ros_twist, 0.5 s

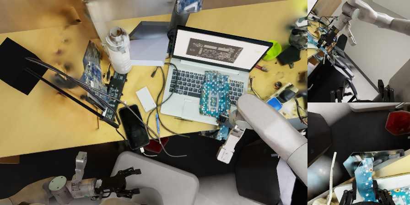R 411 -193 26, 0 0 -100, 10 99 0, 33. L 125 65 121, 42 -90 16, -71 -21 68, 70. Camera 189 24 1000, 23 7 -97, 30 -96 0

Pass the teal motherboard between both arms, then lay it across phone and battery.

right_twist: {linear: {x: -0.019, y: 0.001, z: 0.046}, angular: {x: 0.00, y: 0.00, z: -0.01}}
right_gripper: {position: 0.000}
left_twist: {linear: {x: 0.000, y: 0.000, z: 0.000}, angular: {x: 0.00, y: 0.00, z: 0.00}}
left_gripper: {position: 0.070}
